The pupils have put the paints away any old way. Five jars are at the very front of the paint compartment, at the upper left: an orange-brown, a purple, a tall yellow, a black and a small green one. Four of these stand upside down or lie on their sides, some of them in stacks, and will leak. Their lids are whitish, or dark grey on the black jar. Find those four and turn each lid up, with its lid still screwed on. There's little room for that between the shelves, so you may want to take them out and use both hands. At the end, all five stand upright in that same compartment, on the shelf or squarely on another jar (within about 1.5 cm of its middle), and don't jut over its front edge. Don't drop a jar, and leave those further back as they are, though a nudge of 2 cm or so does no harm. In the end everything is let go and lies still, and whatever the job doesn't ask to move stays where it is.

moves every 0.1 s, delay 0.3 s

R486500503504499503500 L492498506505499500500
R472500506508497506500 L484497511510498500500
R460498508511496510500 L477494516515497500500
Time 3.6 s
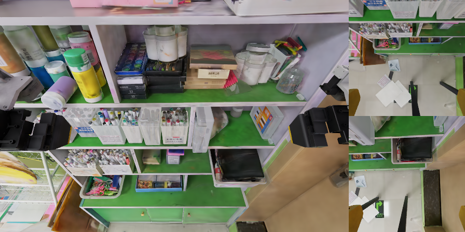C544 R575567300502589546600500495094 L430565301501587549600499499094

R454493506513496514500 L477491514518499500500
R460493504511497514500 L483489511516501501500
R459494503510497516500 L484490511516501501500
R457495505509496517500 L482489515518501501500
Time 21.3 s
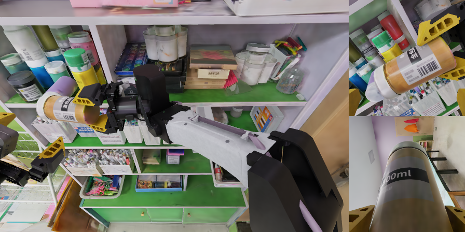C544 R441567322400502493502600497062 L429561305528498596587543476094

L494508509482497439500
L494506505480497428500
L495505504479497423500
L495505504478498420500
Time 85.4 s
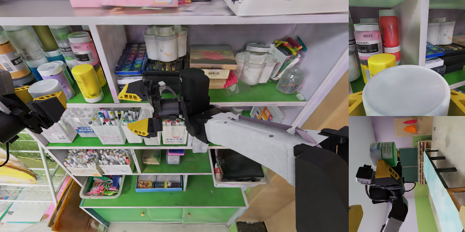C544 R467571326400502493503600494094 L425556331539493592592500461060

R504489496 L453494518499475500490
R502497499 L458495516499478500490
L460496518499479500490
R500502501 L463498519499481501490
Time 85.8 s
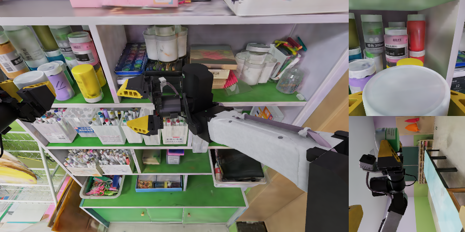C544 R468566324400501492501600497094 L415552336521493598598498479060

L466499520499483501490
L470502517498485501490
L479504517498489500490
L487505516498493501490
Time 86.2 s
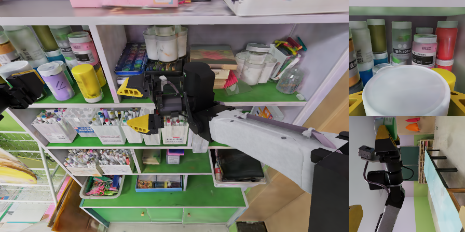C544 R468566324400501492501600498094 L404548341501491600600498499060

L492506516498495501490
L494507515497496501490
L495507514498497501490
L496507514498497501490
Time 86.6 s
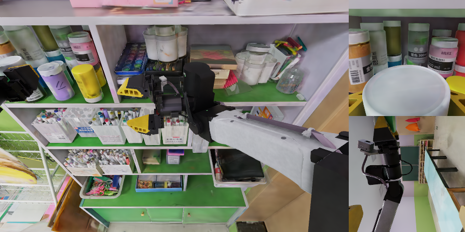C544 R468566324400500492501600497094 L399547345494492599600497506059

L496507514498498501490
L496506512498498502490
L496505509498498502490
L497505506498498502490
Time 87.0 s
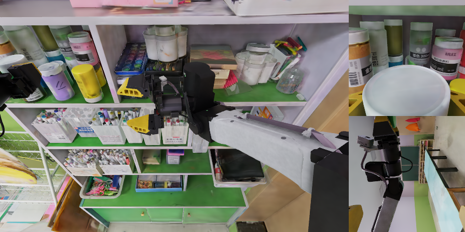C544 R468566324400500492501600497094 L399548348493492599600497507059

L498506506498498502490
L498507506498498501490
L498507505
L498507504
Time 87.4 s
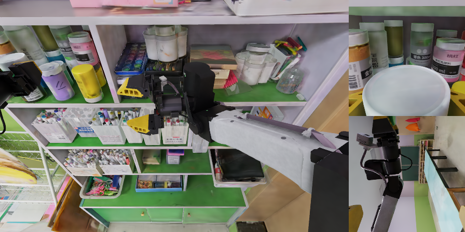C544 R468566324400500492501600497094 L398547349492492599600497507059

L498504502
L500502501
hold
hold
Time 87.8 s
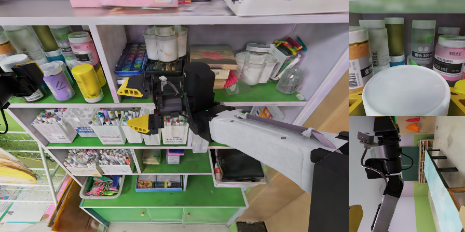C544 R468566324400500492501600497094 L398549350491493599600498509059

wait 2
L501498511501500501490
L502497522501501503490
L500498532
L498499534
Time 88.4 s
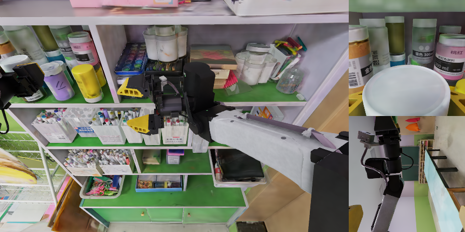C544 R468566324400500492501600497094 L398549351491493599600499509059

L496499535
L495499535
L495500532
L495501529
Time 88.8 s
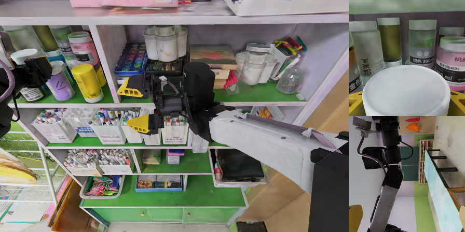C544 R468566324400500492501600497094 L399549362493493599600501507059

L496506518
L498510508
L499513502
L499515500
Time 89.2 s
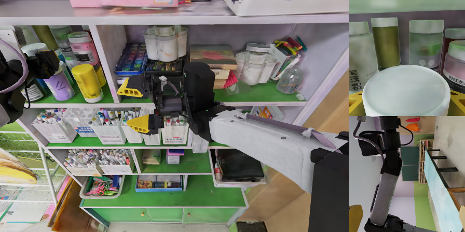C544 R468566324400500492501600497094 L397549373492493599600501508059

L500520500
L499525500497499498490
L499526501496499498490
L499524501496500498490
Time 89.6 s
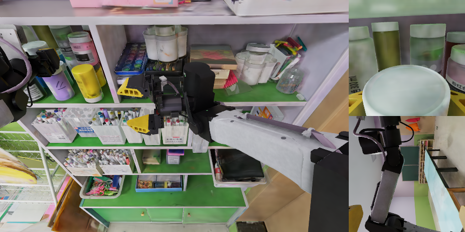C544 R468566324400500492501600497094 L397548374492489599600502508059

L500522501496500498525
L500522500496500498525
L500522500496500498516
L500521500496500498500
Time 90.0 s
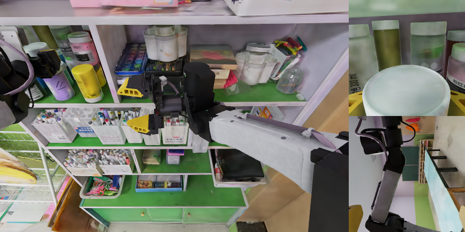C544 R468566324400500492501600497094 L397549374491489599600502509067

L500513500497500499500
L500507500
L501502492
L503501483
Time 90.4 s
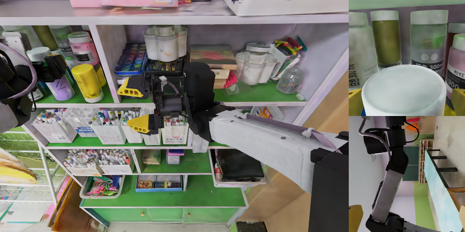C544 R468566324400500492501600497094 L397553374491491599600502509083

L505495469
L506479456504500501500
L506469463506501502500
L503470461506500502500
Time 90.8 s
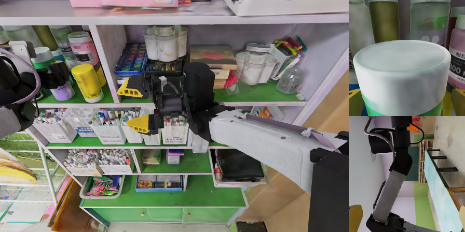C544 R468566324400500492501600497094 L398560372491497600600500509083

L502480459504501501500
L502487465
L507487463503503501500
L513491460502504501500
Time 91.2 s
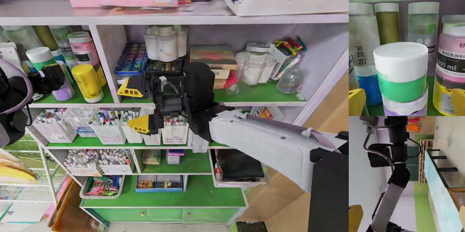C544 R468566324400500492501600497094 L400556361490495599599501510083

L512493465502504500500
L517499475502506500500
L523512483500508499500
L528523487498510499500
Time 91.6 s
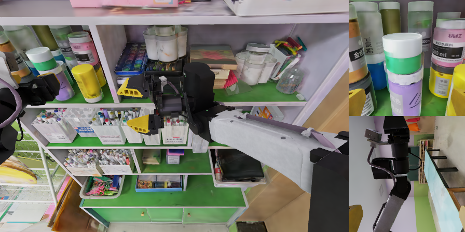C544 R468566324400500492501600497094 L401557350491495599600501510083

L532523488498511499507
L536520488498512499507
L537518488499512499500
L526507491501509500500
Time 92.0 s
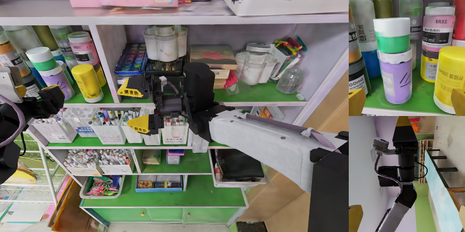C544 R468566324400500492501600497094 L406564345495498600600500505084

L523506497500508500500
L522505500501507500500
L523508502500507500500
L519511503499506500500
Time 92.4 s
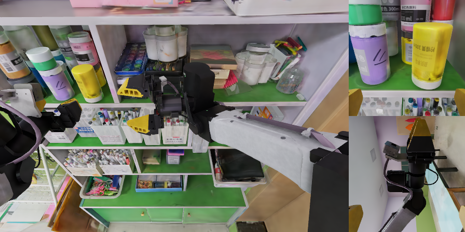C544 R468566324400500492501600497094 L416573343504502600600498496089

L513510503499505500500
L508507506499503500500
L505503508
L504500509
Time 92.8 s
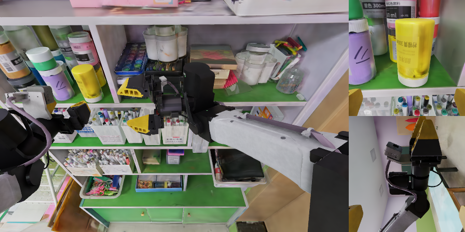C544 R468566324400500492501600497094 L421575343509501600600498491089

L502495510
L501490511503501501500
L501486512504501501500
L500483512504500502500
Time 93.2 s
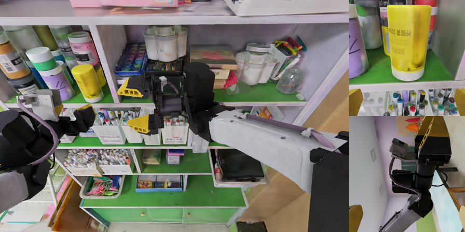C544 R468566324400500492501600497094 L423580345512505599599497489089

L499481509504500502500
L498481507504500502500
L498483506504500501500
L498484505504500501500
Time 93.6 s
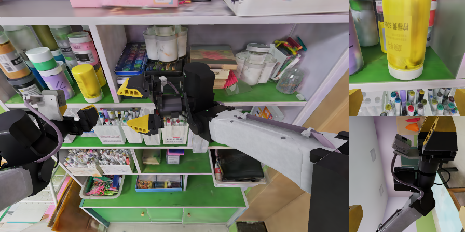C544 R468566324400500492501600497094 L424581347512505599599497488089

L498485505503500501500
L498484505504500501500
L499487504503500501500
L499493502
